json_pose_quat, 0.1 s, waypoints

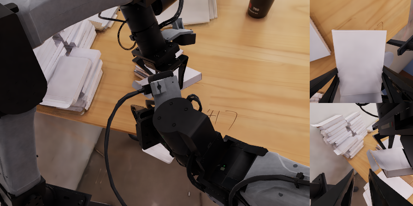R 229 106 141, 54 73 -41, 65 -68 -34, 34. L 326 73 115, -26 -34 -90, -51 -75 43, 86. Camera 40 -10 558, 43 19 -88, 23 -97 -10
{"right": {"position": [0.229, 0.106, 0.141], "rotation": [0.332, -0.810, -0.226, -0.429], "gripper": 0.034}, "left": {"position": [0.326, 0.073, 0.115], "rotation": [0.206, 0.932, -0.289, -0.077], "gripper": 0.086}}

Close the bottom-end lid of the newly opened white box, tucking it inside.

{"right": {"position": [0.230, 0.110, 0.156], "rotation": [0.351, -0.802, -0.212, -0.434], "gripper": 0.033}, "left": {"position": [0.325, 0.073, 0.115], "rotation": [0.207, 0.932, -0.289, -0.076], "gripper": 0.083}}
